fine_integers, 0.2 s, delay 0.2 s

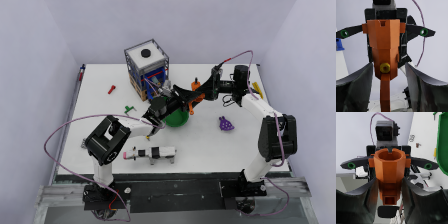R 365 -103 263, 18 98 -12, 6 -14 -99, 36. L 340 -99 265, 55 -82 15, -6 14 99, 54. Camera -169 60 981, 52 -3 -86, -3 -100 2
36491,-10253,26288,-16976,862,-2001,3602,33960,-9856,26471,13657,4337,4646,5390

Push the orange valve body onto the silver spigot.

36610,-10464,26412,-16960,869,-2072,0,34025,-9851,26390,13660,4381,4648,1384
